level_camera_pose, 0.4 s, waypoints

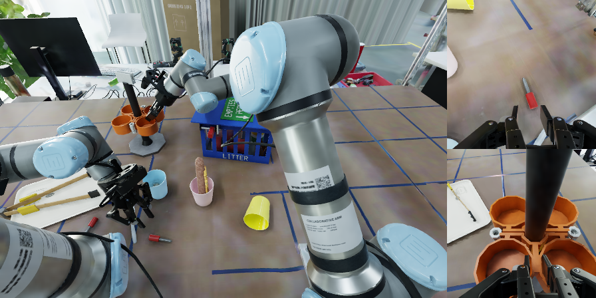R -302 501 726, -66 75 8, 11 -1 99, 22. L -235 582 328, 41 86 -31, -42 -13 -90, 32. Camera 651, -1 68 73, 100 2 0
R424625432434575508511499599022 L441645332541586469458487410032

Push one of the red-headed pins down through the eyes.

R424625431434575508511499599000 L443651327532588464450484415032
